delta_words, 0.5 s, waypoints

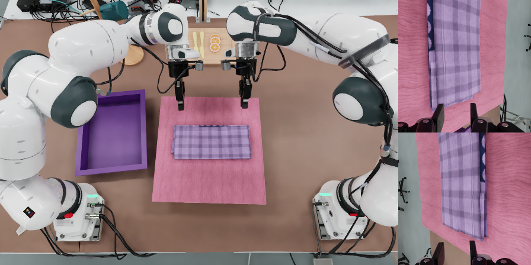R 168 836 429, 0 62 -78, 1 78 62, 32. L -80 835 422, 4 62 -78, 0 -78 -62, 32. Camera 1038, -1 94 35, 100 1 0

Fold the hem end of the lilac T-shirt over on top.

R right 73 up 100 near 6 tipaway 26 cw 1 open 1 L left 72 up 98 near 4 tipaway 26 cw 2 tipleft 1 close 1
